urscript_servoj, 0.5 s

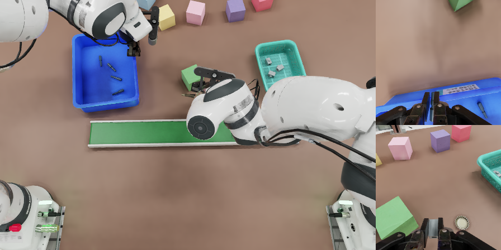R joints 87 30 -30 -122 -63 145 132, 407 -72 84, 70 -15 -70, -23 -97 -3, 15. L joints -25 25 -9 -112 6 139 56, 525 198 105, 2 0 -100, -100 5 -2, 8. Camera -86 0 1038, 34 2 -94, 0 -100 -2
servoj([1.5252, 0.5186, -0.5217, -2.1284, -1.1011, 2.5391, 2.3052]) # right
rq_move(212) # right
servoj([-0.4309, 0.4378, -0.1582, -1.9577, 0.1067, 2.4189, 0.9724]) # left
rq_move(232) # left

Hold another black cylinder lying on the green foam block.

servoj([1.5720, 0.4361, -0.4977, -2.1040, -1.1895, 2.5340, 2.1815]) # right
rq_move(253) # right
servoj([-0.7281, 0.5463, -0.0209, -1.7725, 0.0203, 2.3736, -0.1055]) # left
rq_move(255) # left
